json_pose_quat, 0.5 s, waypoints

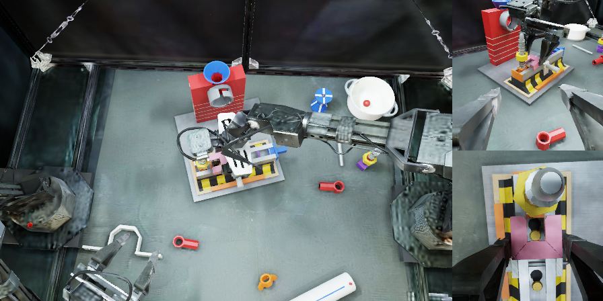R 120 51 81, -10 35 -93, 96 28 0, 47. L -101 197 184, 88 -47 -7, -47 -88 4, 58. Camera -180 24 943, 36 2 -93, 5 -100 0
{"right": {"position": [0.120, 0.051, 0.081], "rotation": [0.149, -0.589, -0.787, -0.111], "gripper": 0.047}, "left": {"position": [-0.101, 0.197, 0.184], "rotation": [0.179, 0.715, -0.161, 0.656], "gripper": 0.058}}

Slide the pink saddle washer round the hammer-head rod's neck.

{"right": {"position": [0.121, 0.053, 0.078], "rotation": [0.148, -0.587, -0.789, -0.110], "gripper": 0.004}, "left": {"rotation": [0.179, 0.714, -0.162, 0.657], "gripper": 0.059}}
